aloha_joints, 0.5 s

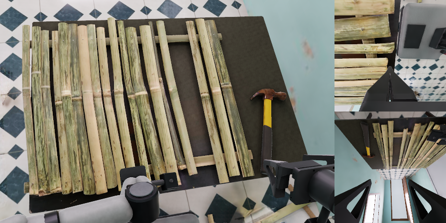R joints 49 77 110 -141 19 -67 -87, 284 -242 353, 57 4 -82, -1 100 4, 89. L joints -42 36 -81 -123 -2 79 -38, 291 52 55, 0 -1 -100, -100 -5 0, 0. Camera 229 98 870, 33 -20 -92, -13 -98 16
[-0.733, 0.624, -1.408, -2.144, -0.039, 1.373, -0.669, 0.00, 0.856, 1.340, 1.927, -2.463, 0.325, -1.166, -1.527, 0.99]

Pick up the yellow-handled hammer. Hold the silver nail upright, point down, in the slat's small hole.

[-0.817, 0.707, -1.406, -2.204, -0.015, 1.351, -0.717, 0.00, 0.860, 1.329, 1.921, -2.466, 0.314, -1.164, -1.518, 0.99]
